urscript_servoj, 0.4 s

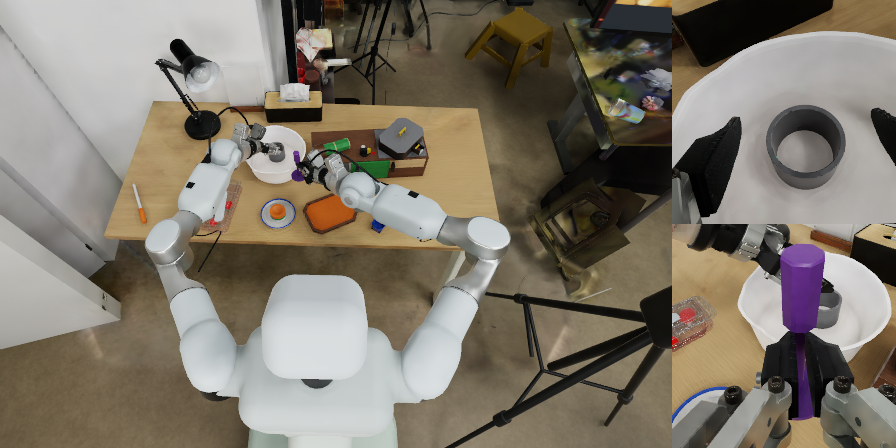R joints 29 58 -65 92 98 -20 17, 668 96 210, 65 62 -45, 69 -72 0, 10. L joints -17 -59 51 -43 -72 29 17, 854 214 104, 72 -35 -59, -43 -90 1, 76. Camera -146 -24 1243, 50 -1 -87, 2 -100 2
servoj([0.5079, 1.0038, -1.1384, 1.5985, 1.7054, -0.3486, 0.2916]) # right
rq_move(230) # right
servoj([-0.3000, -1.0227, 0.8904, -0.7547, -1.2499, 0.5129, 0.2903]) # left
rq_move(59) # left

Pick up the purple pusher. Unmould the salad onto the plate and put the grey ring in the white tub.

servoj([0.4588, 1.3268, -1.1134, 1.0802, 1.6568, -0.4041, 0.1681]) # right
rq_move(255) # right
servoj([-0.3752, -0.6905, 0.9197, -1.1116, -1.1736, 0.5058, 0.5141]) # left
rq_move(130) # left
